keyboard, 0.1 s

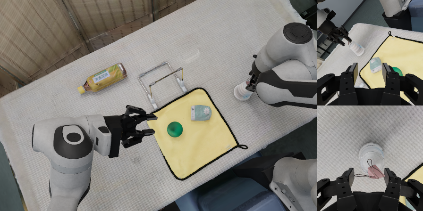R 346 891 334, 0 100 -1, -30 -1 -95, 50. L -24 787 146, 86 47 18, -16 59 -79, 41. Camera 1018, 0 97 26, 100 0 0

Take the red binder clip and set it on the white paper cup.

R> x40
